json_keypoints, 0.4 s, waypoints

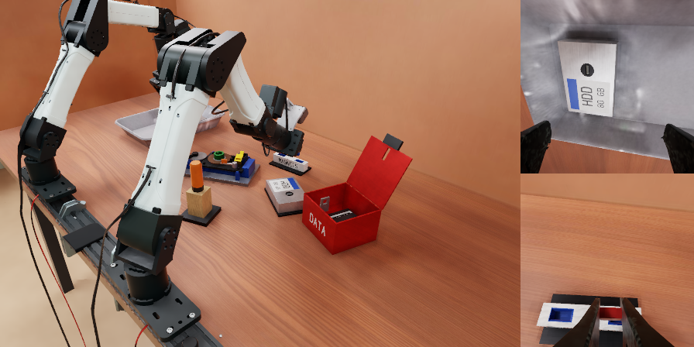R 538 -90 71, 82 12 -55, 15 -99 1, 17. L 469 373 123, 16 6 -99, -99 -1 -16, 86. Camera -183 -695 521, 60 62 -50, 72 -70 0
{"right": {"points": [438.8, -104.8, 138.0, 534.7, -71.8, 71.3, 540.3, -108.5, 71.6]}, "left": {"points": [449.4, 365.8, 241.6, 416.2, 372.7, 114.8, 520.9, 373.5, 131.8]}}

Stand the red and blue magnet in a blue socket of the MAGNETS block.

{"right": {"points": [438.8, -111.1, 129.3, 536.7, -89.3, 62.7, 539.1, -109.2, 62.6]}, "left": {"points": [449.4, 365.9, 241.6, 415.8, 372.7, 114.8, 521.3, 373.5, 131.9]}}
